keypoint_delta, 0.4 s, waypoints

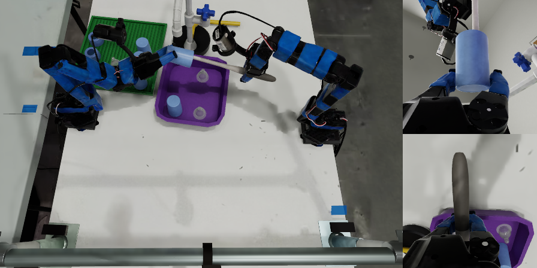R 127 568 360, -19 98 11, -14 8 -99, 11. L -62 496 380, 91 -31 27, -7 53 85, 38. Camera 672, 2 94 33, 100 -2 0

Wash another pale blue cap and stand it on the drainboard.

R492498500499502490502500510 L502501494503479467498519532
